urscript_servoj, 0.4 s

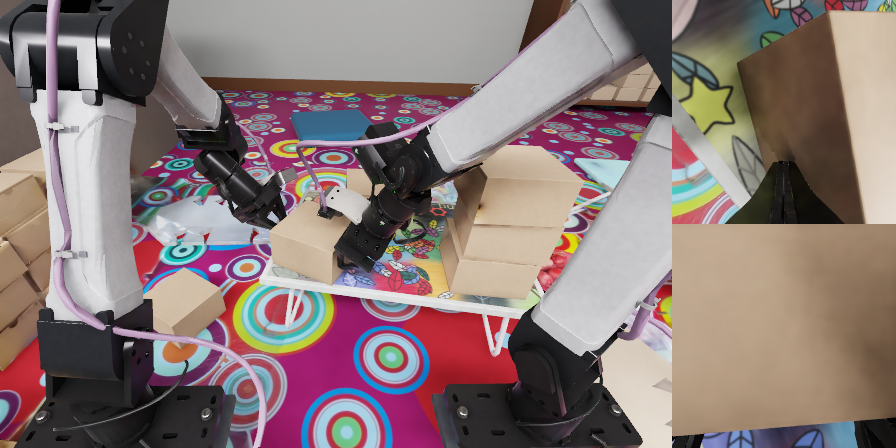R joints 32 87 39 -11 -6 -30, 276 -36 249, 37 35 -86, 86 -47 18, 72. L joints -5 117 72 -46 42 31, 344 92 245, -6 -67 -74, -56 -60 58, 0. Camera -183 11 623, 82 -3 -57, -2 -100 2
servoj([0.5622, 1.5265, 0.6834, -0.2003, -0.0995, -0.5262]) # right
rq_move(51) # right
servoj([-0.0808, 2.0433, 1.2613, -0.8028, 0.7330, 0.5433]) # left
rq_move(255) # left

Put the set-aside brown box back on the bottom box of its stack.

servoj([0.5320, 1.4515, 0.8898, -0.4432, -0.2141, -0.6201]) # right
rq_move(48) # right
servoj([-0.0847, 1.9569, 1.4121, -1.0982, 0.7777, 0.5053]) # left
